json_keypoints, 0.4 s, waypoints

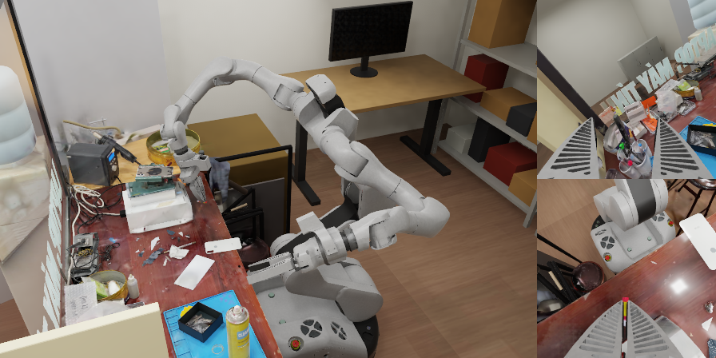R 407 -255 63, -24 13 -96, 50 86 -1, 4. L 401 555 409, 95 -11 -29, -25 -82 -52, 98. Base. Camera 612 1376 1275, -24 -79 -56, -96 29 0
{"right": {"points": [436.2, -271.0, 178.5, 400.7, -265.6, 63.3, 412.9, -244.7, 63.1]}, "left": {"points": [286.6, 568.0, 444.1, 385.9, 506.8, 378.7, 415.6, 603.3, 440.3]}, "base": [0.0, 0.0, 0.000]}

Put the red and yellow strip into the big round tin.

{"right": {"points": [367.2, -315.2, 259.5, 315.4, -321.4, 151.0, 331.3, -308.5, 144.7]}, "left": {"points": [286.4, 568.3, 444.5, 385.4, 506.2, 378.4, 415.7, 604.4, 441.0]}}
